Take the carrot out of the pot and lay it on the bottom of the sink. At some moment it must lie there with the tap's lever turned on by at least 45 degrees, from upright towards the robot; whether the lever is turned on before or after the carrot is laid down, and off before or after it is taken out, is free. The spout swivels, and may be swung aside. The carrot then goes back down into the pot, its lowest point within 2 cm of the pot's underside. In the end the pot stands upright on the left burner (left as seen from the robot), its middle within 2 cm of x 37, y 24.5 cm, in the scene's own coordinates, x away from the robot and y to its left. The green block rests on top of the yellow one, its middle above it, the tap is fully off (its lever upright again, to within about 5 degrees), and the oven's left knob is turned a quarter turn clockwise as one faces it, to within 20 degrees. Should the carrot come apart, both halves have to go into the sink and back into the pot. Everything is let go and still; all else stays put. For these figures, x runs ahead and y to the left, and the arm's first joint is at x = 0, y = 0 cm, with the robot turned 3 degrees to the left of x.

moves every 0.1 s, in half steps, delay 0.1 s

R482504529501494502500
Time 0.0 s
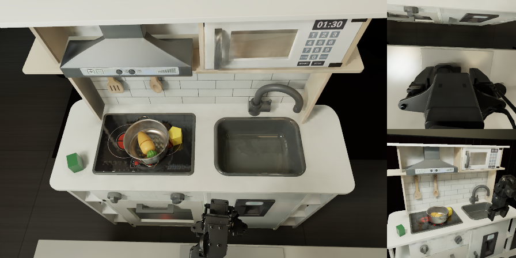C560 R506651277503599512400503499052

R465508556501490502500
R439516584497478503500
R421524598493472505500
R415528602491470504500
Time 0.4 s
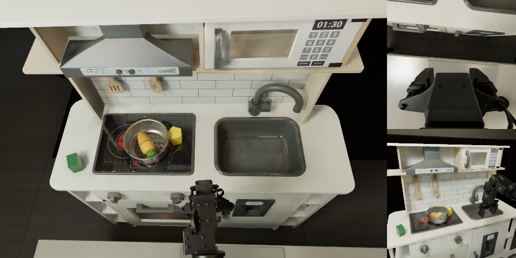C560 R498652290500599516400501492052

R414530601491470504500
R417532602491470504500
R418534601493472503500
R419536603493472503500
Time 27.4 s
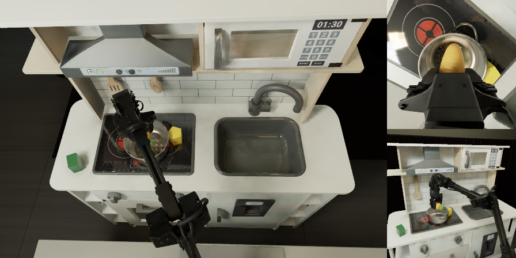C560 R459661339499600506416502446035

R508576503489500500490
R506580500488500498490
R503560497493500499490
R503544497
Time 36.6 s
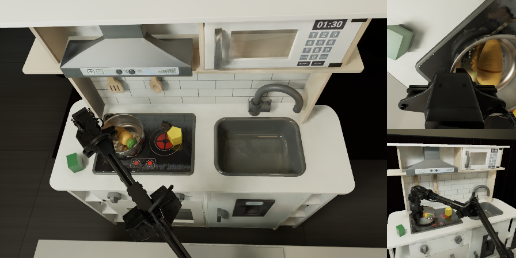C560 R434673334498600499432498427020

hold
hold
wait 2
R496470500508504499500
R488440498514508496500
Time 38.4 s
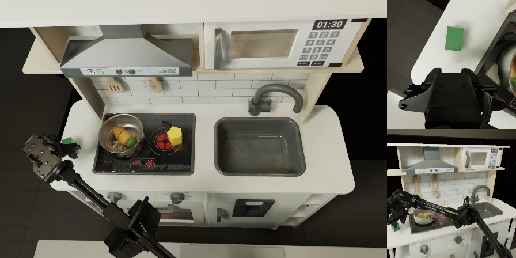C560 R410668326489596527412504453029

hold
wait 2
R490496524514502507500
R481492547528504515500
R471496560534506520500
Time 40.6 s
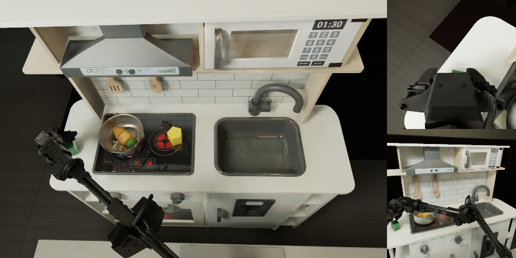C560 R401670340462578550419498442043

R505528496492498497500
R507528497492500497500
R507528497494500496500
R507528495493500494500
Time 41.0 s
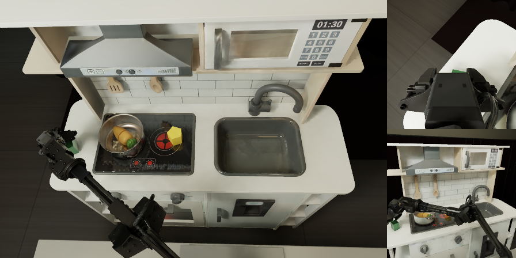C560 R401670341460577550420497440043

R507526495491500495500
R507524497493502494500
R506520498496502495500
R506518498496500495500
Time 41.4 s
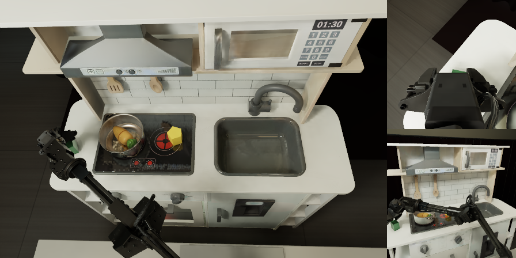C560 R401670341460577549420497440043

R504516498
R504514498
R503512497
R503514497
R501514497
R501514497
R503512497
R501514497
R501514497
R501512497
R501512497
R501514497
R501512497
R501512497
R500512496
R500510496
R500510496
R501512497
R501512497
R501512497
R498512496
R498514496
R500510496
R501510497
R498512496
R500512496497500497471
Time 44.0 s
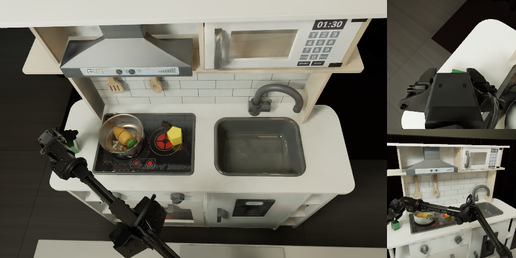C560 R402671341460577549420497440043

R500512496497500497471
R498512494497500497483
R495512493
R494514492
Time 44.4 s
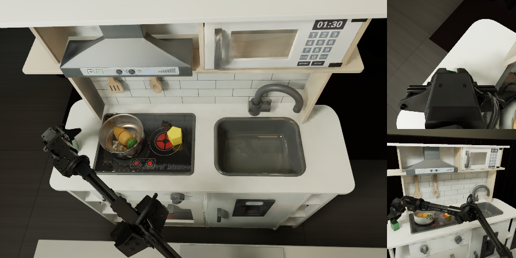C560 R404671343461578550419497441015

R496508495
R497510497
R500474496503500497500
R505438496509500496500
R532420500510498498500
R561400507512498504500
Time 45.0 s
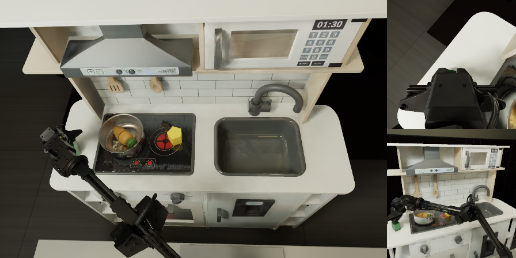C560 R406671340466582547418500442014

R593398516514500512500
R612400525517500519500
R630408532518504518500
R635414533518506516500
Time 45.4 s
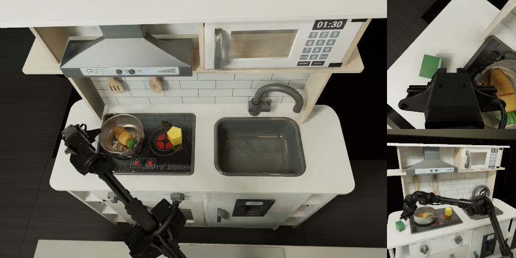C560 R423669339470586542421502439014

R633420529517506515500
R637424532519508514500
R640430529518508512500
R643436525515508509500
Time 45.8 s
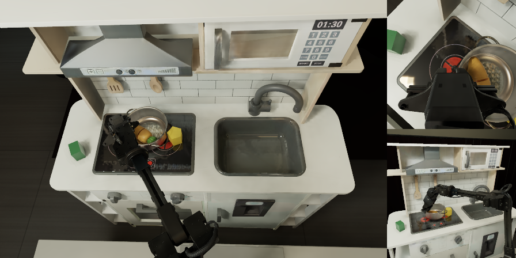C560 R447666342467586539421498438014

R639438527516508508500
R636440526518508508500
R606454525519508505500
R577464524520510502500
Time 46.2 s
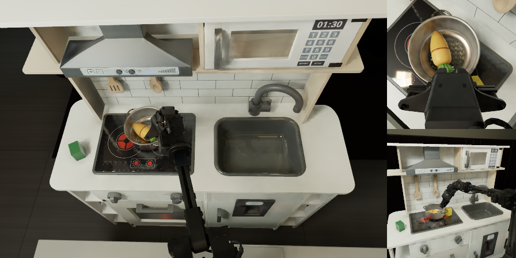C560 R472665344465586537421494439014

R540462518520506502500
R517454515520504502500
R508450514522502500500
R508450514522502500500
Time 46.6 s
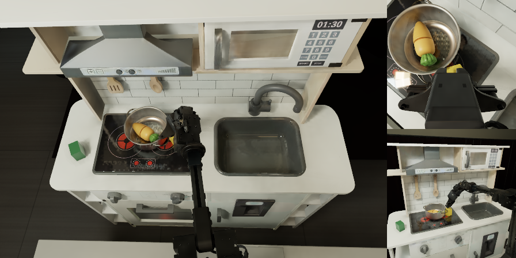C560 R478667345465586537420493441014

R506450515522502500500
R506448515522502500500
R506462510515502500500
R503474507511500500500
R502484506506500500500
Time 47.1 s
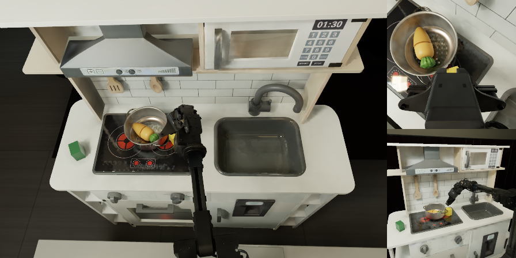C560 R478663345465584542419496441014

R502492504
R501492502
hold
hold
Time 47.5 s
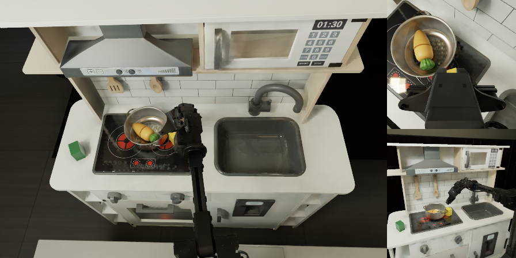C560 R479662346465583544419497441014

hold
hold
hold
R473506498492498490515
R446508496483498479515
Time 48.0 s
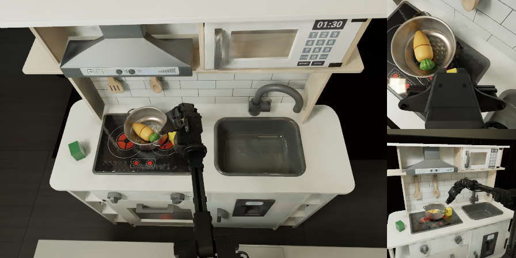C560 R479661346466583544418498442017

R411514489470494469508
R379522481462490466500
R373528481461488464500
R379530481462488466500
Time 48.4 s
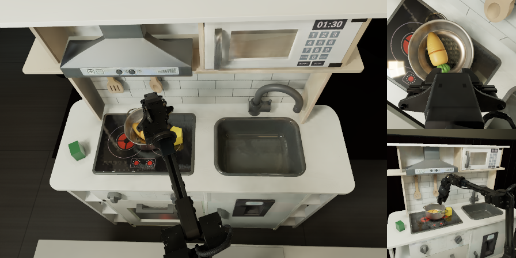C560 R465659344484595528418503443028

R408532486472492475500
R433530491479494481500
R466522492488496488500
R486520497496496495500
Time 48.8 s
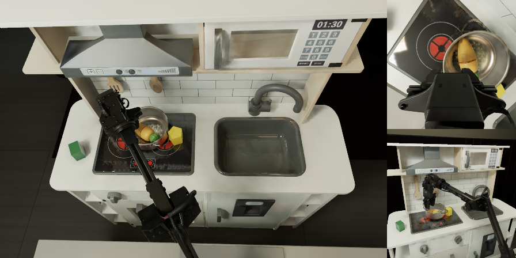C560 R450661342498599511421505439028

R497512497
R497508497
R497508497
R497508497
R497508497
R497506497
R499504498
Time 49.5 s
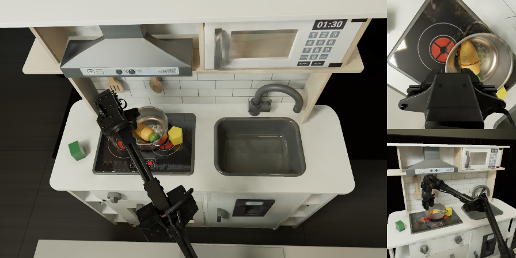C560 R449662342498599510421505439028

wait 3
R503532497486500502500
R504564494473500503500
R504566500479502502500
R499548507493500503500
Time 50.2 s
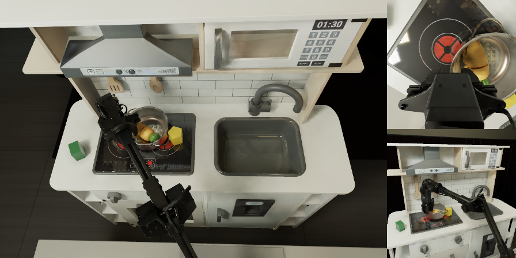C560 R448669341500600501422501438028

R500520506
R501504502
R503500503
hold
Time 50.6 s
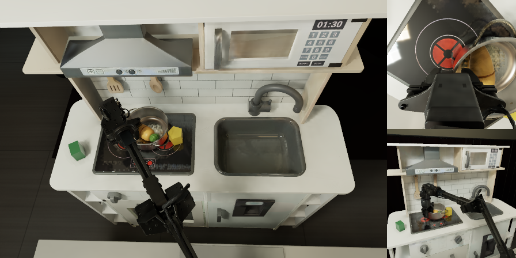C560 R448674341500600499422500438028

hold
hold
hold
hold
